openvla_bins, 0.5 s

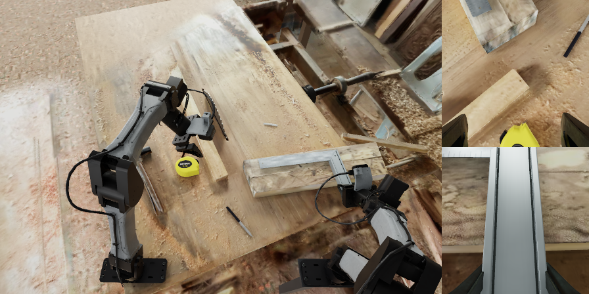R 433 137 912, -9 -23 97, 99 -12 6, 40. L -57 -7 838, 58 55 61, -29 83 -48, 69. Camera 908, 0 -53 -85

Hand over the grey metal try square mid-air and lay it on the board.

129 131 134 127 128 128 0 128 128 128 128 128 128 183
